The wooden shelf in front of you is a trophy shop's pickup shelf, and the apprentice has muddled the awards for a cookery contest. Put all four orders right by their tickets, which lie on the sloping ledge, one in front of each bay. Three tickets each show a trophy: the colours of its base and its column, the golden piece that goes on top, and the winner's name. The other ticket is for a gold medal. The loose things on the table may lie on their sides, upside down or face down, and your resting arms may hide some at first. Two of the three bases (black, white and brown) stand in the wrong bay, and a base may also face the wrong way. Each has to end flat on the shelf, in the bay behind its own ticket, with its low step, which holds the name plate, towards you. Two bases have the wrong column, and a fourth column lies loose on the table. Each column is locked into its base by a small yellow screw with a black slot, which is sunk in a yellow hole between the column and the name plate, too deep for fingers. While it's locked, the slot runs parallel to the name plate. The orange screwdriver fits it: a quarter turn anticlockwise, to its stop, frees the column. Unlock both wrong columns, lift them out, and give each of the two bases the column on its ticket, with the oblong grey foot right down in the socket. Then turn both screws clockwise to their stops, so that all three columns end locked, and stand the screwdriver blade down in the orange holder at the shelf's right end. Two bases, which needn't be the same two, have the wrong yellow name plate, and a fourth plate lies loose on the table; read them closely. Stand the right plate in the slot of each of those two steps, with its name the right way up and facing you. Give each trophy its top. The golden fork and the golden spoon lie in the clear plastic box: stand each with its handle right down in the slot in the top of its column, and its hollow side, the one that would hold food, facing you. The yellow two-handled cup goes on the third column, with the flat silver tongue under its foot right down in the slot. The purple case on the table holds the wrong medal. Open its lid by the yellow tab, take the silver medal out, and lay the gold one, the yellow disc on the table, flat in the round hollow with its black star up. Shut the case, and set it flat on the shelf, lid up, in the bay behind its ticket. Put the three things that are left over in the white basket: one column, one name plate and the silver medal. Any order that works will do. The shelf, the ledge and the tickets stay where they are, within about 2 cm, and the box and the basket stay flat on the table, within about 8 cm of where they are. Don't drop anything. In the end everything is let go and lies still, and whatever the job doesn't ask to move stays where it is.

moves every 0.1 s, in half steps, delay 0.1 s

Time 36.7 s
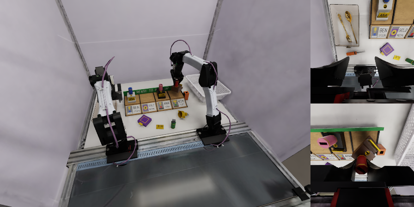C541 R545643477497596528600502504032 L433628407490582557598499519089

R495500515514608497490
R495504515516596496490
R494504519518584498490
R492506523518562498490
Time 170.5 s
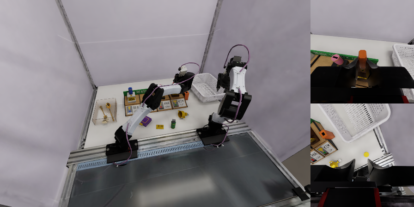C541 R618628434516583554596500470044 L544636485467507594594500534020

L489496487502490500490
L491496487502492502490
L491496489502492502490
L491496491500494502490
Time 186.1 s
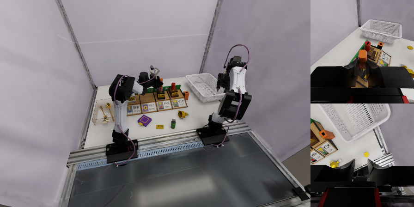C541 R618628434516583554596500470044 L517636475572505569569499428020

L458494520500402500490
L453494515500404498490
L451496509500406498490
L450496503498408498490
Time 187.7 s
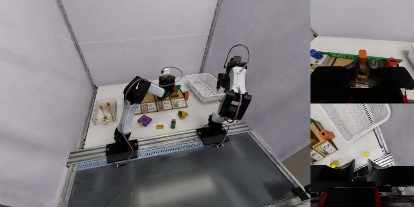C541 R618628434516583554596500470044 L513636477468506595595500532020

L489494495500480500490
L491496493500484502490
L491496493500488502490
L491494493500490502490
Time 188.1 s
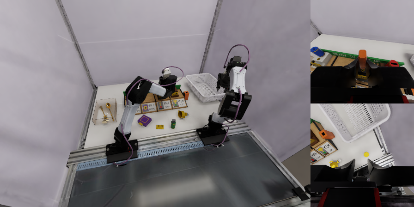C541 R618628434516583554596500470044 L513636477464506593593499536020

L489494495498490502490
L491494495498490502490
L491494495498490502490
L493496495500492502490
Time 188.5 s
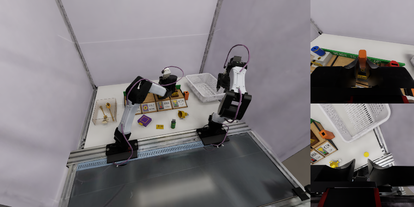C541 R618628434516583554596500470044 L512636477462506592592499538020

L493496495
L496496496
L498496500
hold
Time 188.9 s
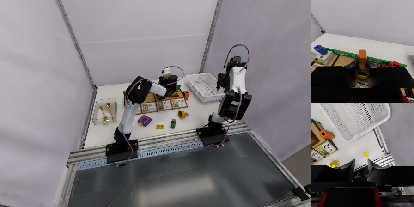C541 R618628434516583554596500470044 L511636477459506591591499541020

hold
hold
L502496500
hold
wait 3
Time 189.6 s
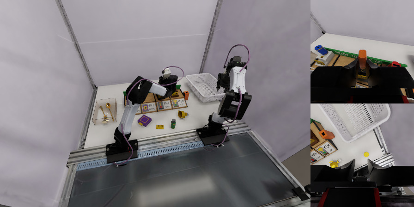C541 R618628434516583554596500470044 L511636476459506591591500541020

L500496504500504500490
L499496506500508500490
L499494506500510500490
L504494504500512498490
L504494502500514498490
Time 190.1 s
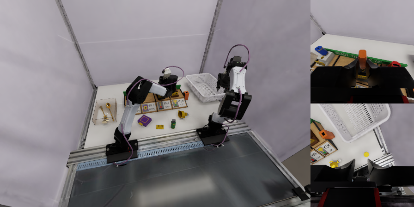C541 R618628434516583554596500470044 L512636477460505592592502540020

L502494502502516496490
L502492502502516496490
L500486502502516496490
L498482502502514496490
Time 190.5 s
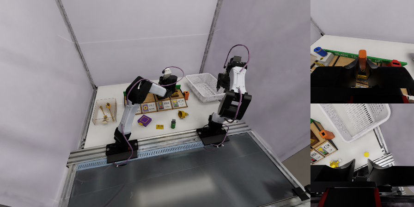C541 R618628434516583554596500470044 L512636477463506593593503537020

L496476500502514496490
L500468498501512494490
L502458496501510494490
L499448494503508494490
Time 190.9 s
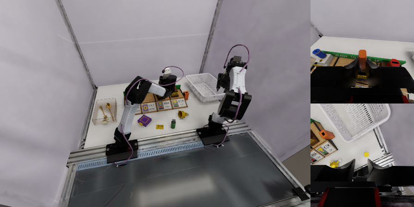C541 R618628434516583554596500470044 L512635477466506594594504534020

L499440492503508494490
L501446494503508492490
L504454496503508492490
L506462499503508492490
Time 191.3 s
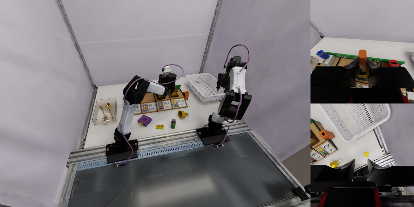C541 R618628434516583554596500470044 L511631476466506594594504534020

L508470501503508492490
L508472501505508491490
L508470501505508491490
L508470501505506491490
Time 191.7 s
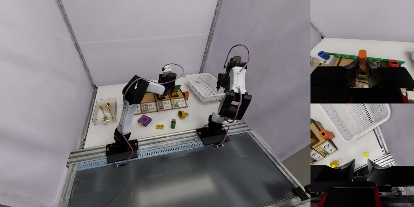C541 R618628434516583554596500470044 L512631476467507594594505533020

L504476502505504491490
L502486502503502494490
hold
L500508500
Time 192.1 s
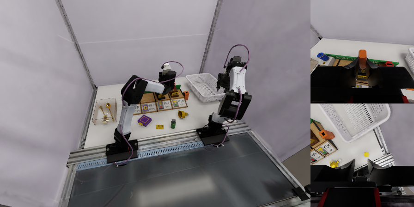C541 R618628434516583554596500470044 L512627476469505595595500531020

L498508500
L498508500
L498508500
L498508500
L498508500
L498508500
L500508500
L500506500
L500508500
L500506500
L500506500
L500506500
L500506500
L500506500
L531490505500520502490
L559474508500538500490
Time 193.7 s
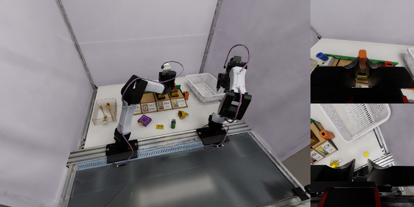C541 R618628434516583554596500470044 L513627476469505595595500531020

L605474506502568502490
L639476501504590502490
L662478494504606502490
L672480487506614499490
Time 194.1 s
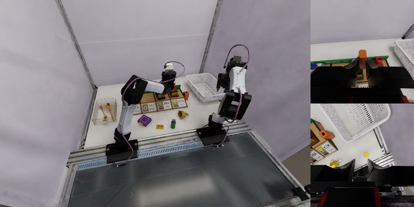C541 R618628434516583554596500470044 L527628478502508600600501498020

L675484479506618499490
L675484479508620497490
L673486483508618497490
L671490483508618497490
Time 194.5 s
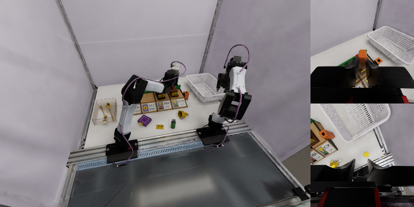C541 R618628434516583554596500470044 L550628476552509585585499448020

L653492483508606497490
L633492481508594499490
L599494484510570497490
L573494487512552497490
